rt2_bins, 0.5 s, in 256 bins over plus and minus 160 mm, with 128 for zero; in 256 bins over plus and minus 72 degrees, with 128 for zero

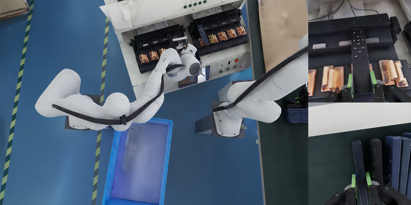R 102 -926 28, 0 1 -100, -100 -3 0, 21. L 394 -108 74, 66 25 -71, 36 -93 0, 35. Camera -217 3 1258, 20 0 -98, 5 -100 1

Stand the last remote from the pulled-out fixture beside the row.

0 140 142 167 128 128 140 194 126 126 159 129 128 126 212
